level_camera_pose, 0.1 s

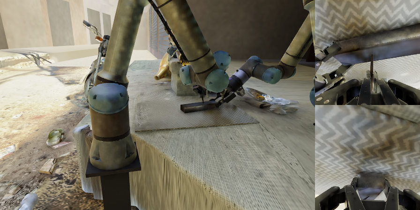R 298 322 994, -71 67 -23, 30 0 -95, 57. L 235 280 1009, -3 66 75, -100 -1 -3, 8. Camera 369, 0 31 95, 100 0 0
R574580499429567477530500405057 L559570502497566575400499497008

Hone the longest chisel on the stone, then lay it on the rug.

R574581498429567477530500405018 L555570501497566575400499497000
